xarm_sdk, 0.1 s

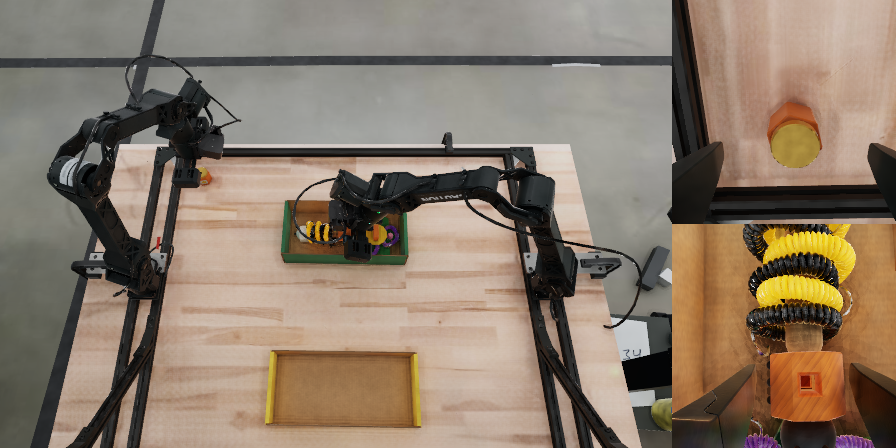R 129 -2 37, 1 42 -91, 100 -3 -1, 50. L 297 365 63, 0 -1 -100, -100 2 0, 79. Camera -301 6 1047, 41 1 -91, 0 -100 -1
right.set_servo_cartesian([129.1, -1.7, 36.6, -179.7, -25.0, 88.4])
right.set_gripper_position(530)
left.set_servo_cartesian([297.2, 365.4, 63.5, -179.7, -0.8, -90.9])
left.set_gripper_position(836)

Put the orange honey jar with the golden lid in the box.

right.set_servo_cartesian([130.9, -2.8, 35.0, -179.5, -25.0, 88.2])
right.set_gripper_position(541)
left.set_servo_cartesian([297.4, 365.6, 63.7, -179.7, -0.8, -90.9])
left.set_gripper_position(850)
